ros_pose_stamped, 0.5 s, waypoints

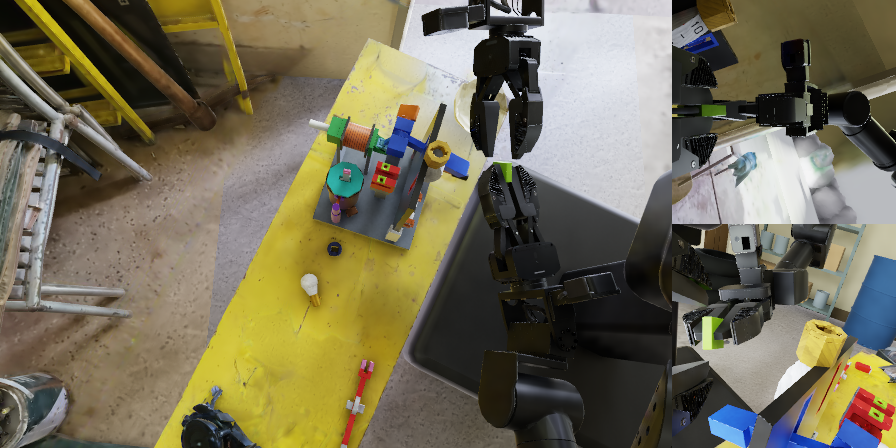R 197 -59 237, -43 81 -40, 47 -17 -86, 51. L 182 -35 227, 58 -81 5, -76 -56 -32, 10. Camera 314 268 913, 9 -18 -98, -90 -44 0
right_pose: {position: {x: 0.1968, y: -0.0589, z: 0.2367}, orientation: {x: -0.763, y: -0.339, z: 0.039, w: 0.549}}
right_gripper: {position: 0.0510}
left_pose: {position: {x: 0.1822, y: -0.0347, z: 0.2267}, orientation: {x: 0.554, y: -0.412, z: 0.690, w: 0.220}}
left_gripper: {position: 0.0099}

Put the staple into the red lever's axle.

right_pose: {position: {x: 0.1863, y: -0.0424, z: 0.2292}, orientation: {x: -0.763, y: -0.337, z: 0.041, w: 0.550}}
right_gripper: {position: 0.0517}
left_pose: {position: {x: 0.1822, y: -0.0347, z: 0.2267}, orientation: {x: 0.554, y: -0.412, z: 0.689, w: 0.220}}
left_gripper: {position: 0.0000}
